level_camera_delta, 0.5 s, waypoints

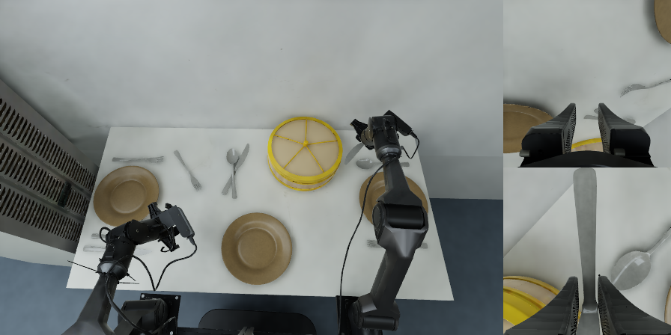R 365 861 508, 16 92 35, 69 15 -70, 13. L -240 867 234, 26 89 38, -50 -21 84, 25. Camera 990, -2 90 43, 100 2 0

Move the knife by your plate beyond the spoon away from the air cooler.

R592546511512575500487 L500500500
